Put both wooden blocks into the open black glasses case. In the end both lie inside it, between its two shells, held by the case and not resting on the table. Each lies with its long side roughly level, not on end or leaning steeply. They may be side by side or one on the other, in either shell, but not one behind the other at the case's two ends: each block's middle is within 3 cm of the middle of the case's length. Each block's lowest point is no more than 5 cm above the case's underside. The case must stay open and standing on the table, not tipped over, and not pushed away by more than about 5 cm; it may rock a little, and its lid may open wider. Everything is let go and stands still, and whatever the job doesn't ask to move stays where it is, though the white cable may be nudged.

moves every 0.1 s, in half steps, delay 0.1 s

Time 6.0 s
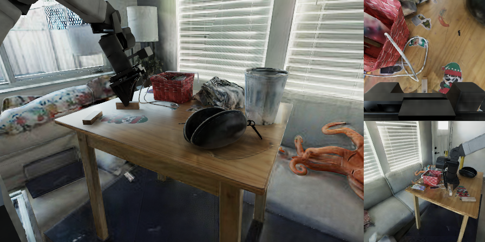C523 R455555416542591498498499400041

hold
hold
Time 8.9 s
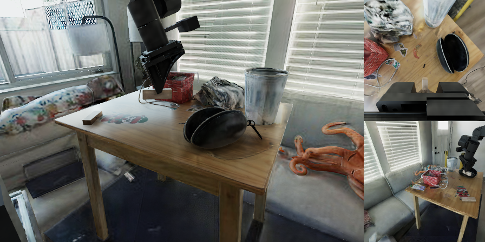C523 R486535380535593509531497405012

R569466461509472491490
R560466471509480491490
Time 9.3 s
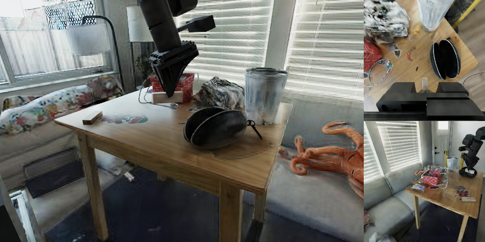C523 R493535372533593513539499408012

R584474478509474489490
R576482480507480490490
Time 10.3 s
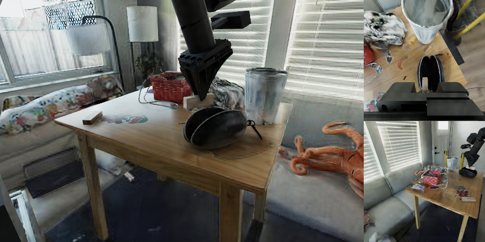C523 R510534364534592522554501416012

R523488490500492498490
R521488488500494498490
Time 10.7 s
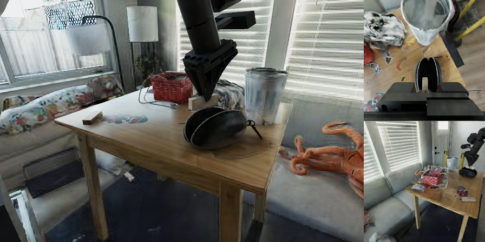C523 R513534363533591523556501417012

R508488495
R506488498
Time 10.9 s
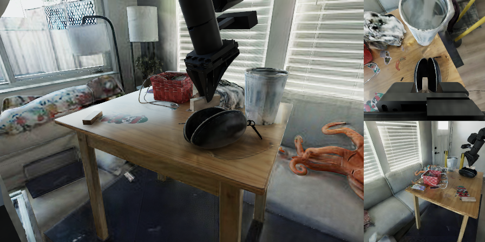C523 R513535363533591524556501417012

R506486496
R506488496
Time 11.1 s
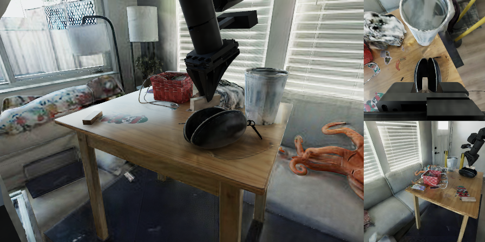C523 R513534363533591524557501418012

R502494496
hold
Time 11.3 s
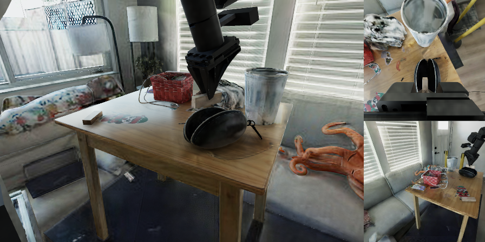C523 R514533363534591524557500418012

R498504498
hold
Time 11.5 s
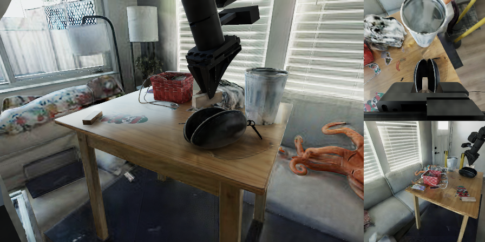C523 R514533362534591524557500418012

hold
hold
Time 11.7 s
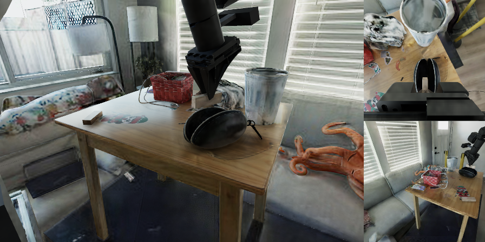C523 R514533362533591524557501418012

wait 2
R508526507500498500490
R515552511500496500490
R517560513
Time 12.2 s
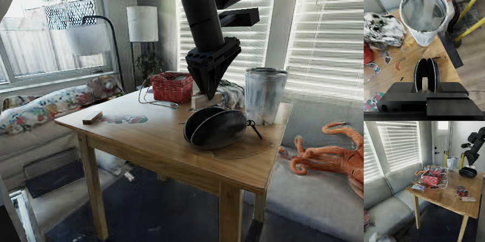C523 R514534362533591524557501418012

R519568516
R517564515
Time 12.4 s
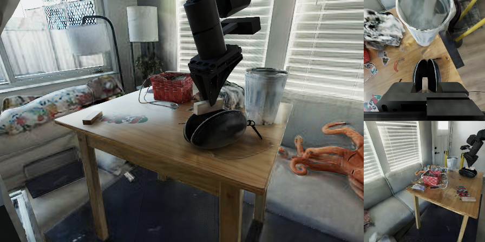C523 R515539363532592523558501418012

R517556515
R517548515
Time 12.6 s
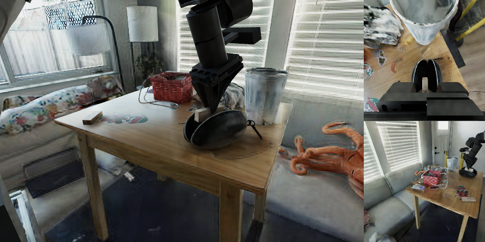C523 R516542363531592523558501418012

R513542515
R511536515
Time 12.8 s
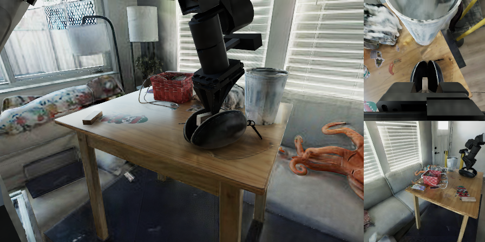C523 R517545364532592523558501418012

R507534513
R505534512
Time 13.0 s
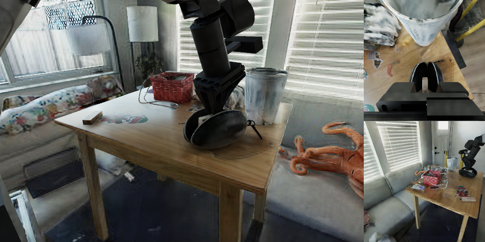C523 R518546364532592524558501418012

R503536512
R503538512
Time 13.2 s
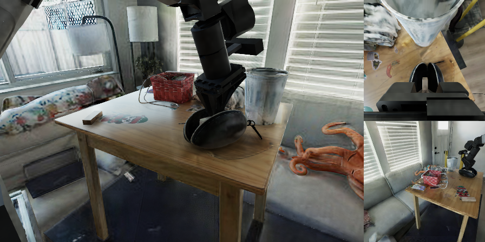C523 R519548364533591524558501418012

R499532512
R497526510
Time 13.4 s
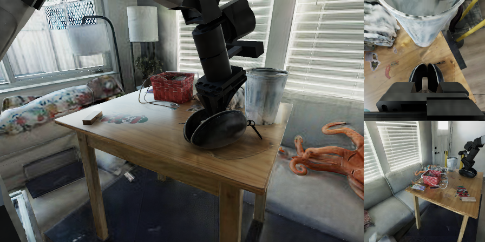C523 R520549365533591524558501418012

R495520510
R497518510
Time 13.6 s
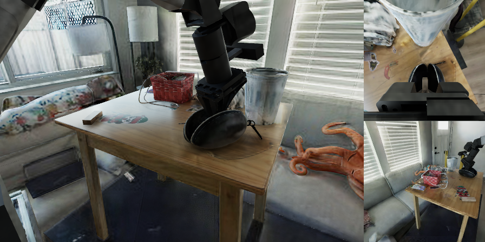C523 R520550365533591524558501418012

R495518508
R496516506
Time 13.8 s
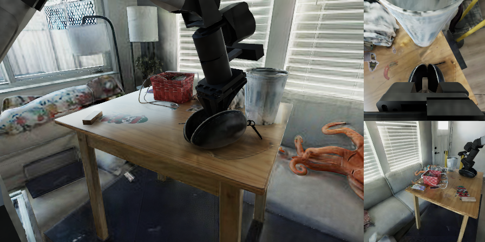C523 R520550365533591524558501418012

R498508504
R502502506
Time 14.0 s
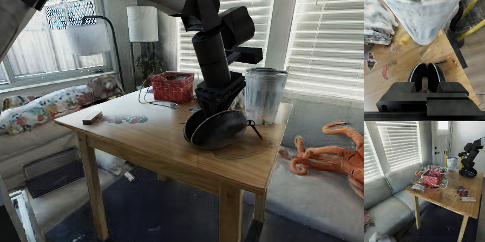C523 R519552365532592524558501418012

R502498506
R500500504
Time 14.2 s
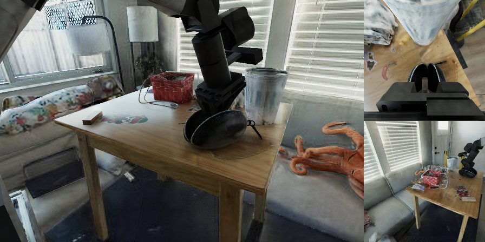C523 R520552365533591524558500418012

R498500504
hold
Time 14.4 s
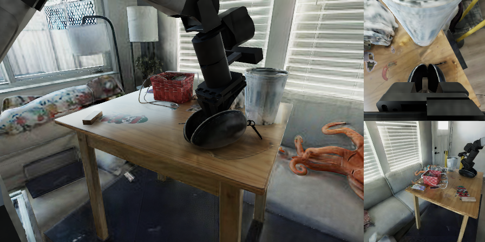C523 R520552365533591524558500418012

hold
hold
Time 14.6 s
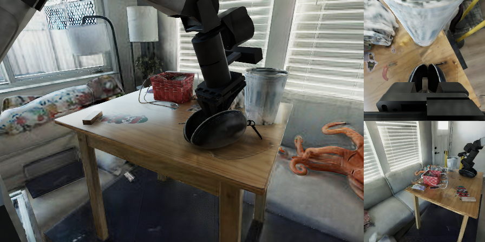C523 R519552365533591524558500419012

hold
hold
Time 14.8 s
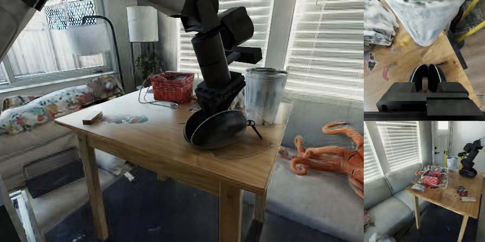C523 R519552365533591524558500419012

hold
R500500498500498500514
R500500498500498500510
R500500498500500500510
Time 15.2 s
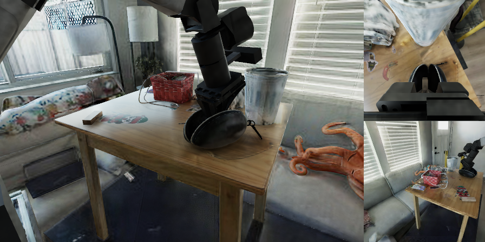C523 R519552365533591524558500419019

hold
hold
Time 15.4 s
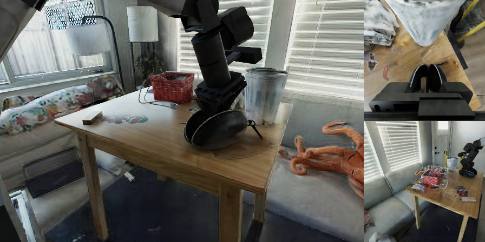C523 R519552366533591525558501419021

hold
hold
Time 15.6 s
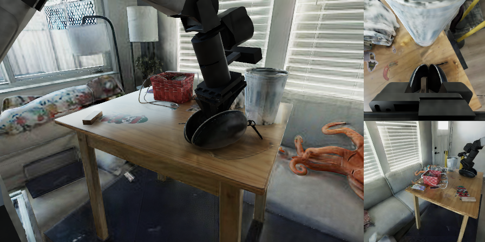C523 R519552366533591524558501419021

R500486498
R500472498
R500446498
R500418498
R494388502500494498500
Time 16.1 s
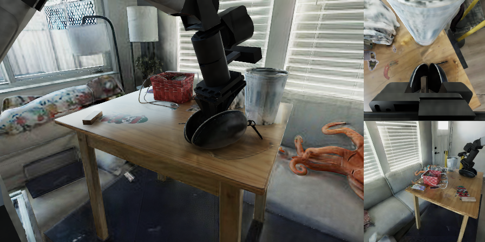C523 R519550365532592524558501419021

R480374502500488498500
R444398504498480502500
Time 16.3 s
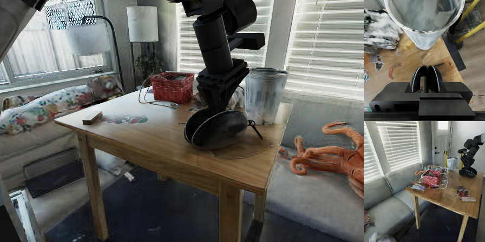C523 R521541366534591525559500419021

R413418507498474504500
R393428512500470502500
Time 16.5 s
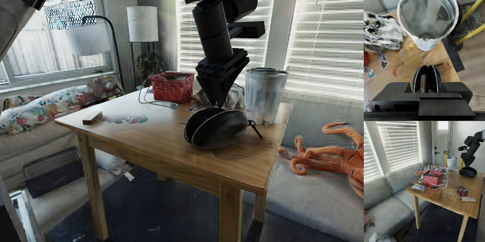C523 R517538366531592525563500422021

R386434515502468500506
R394438516504470496506
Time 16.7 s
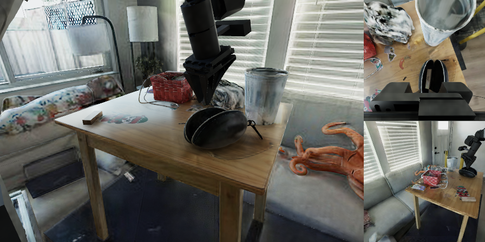C523 R508536368526593527569502427023

R404446517505470492500
R408458517505470492506
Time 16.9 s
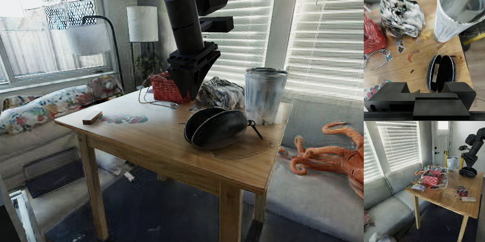C523 R501535368523593528572502431026

R414464519507470489506
R420466524509470487500
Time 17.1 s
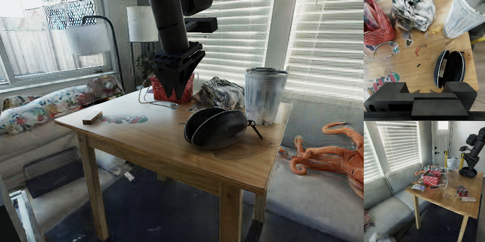C523 R491535369519594529578503438032

R422466524509472487505
R426468526511472485505
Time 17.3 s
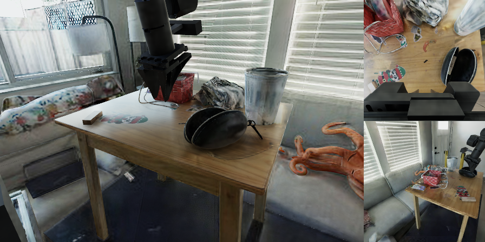C523 R485536370517594529582504442032

R426472526511472485500
R424476526511472487507
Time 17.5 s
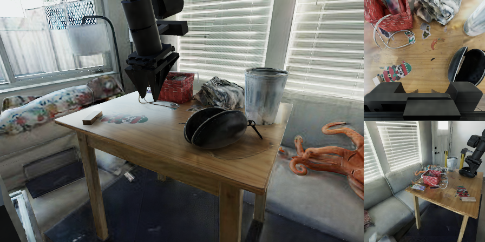C523 R476537371514594531586503450036

R424480526511472487507
R426482526513472489500
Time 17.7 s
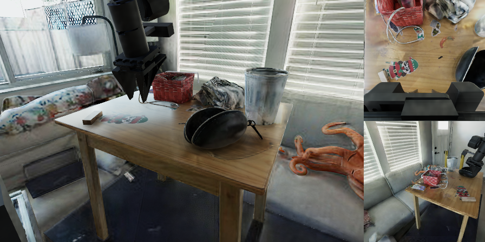C523 R470537372513594532589503455041

R426484524513472489505
R426486526513472489505
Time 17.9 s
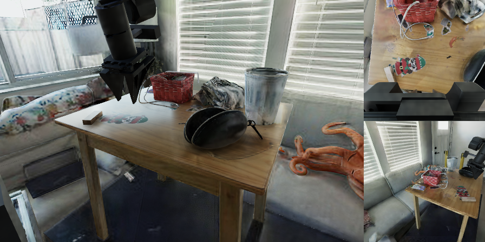C523 R463539374510594533592504461043

R426488526513474489500
R424490526513474489500
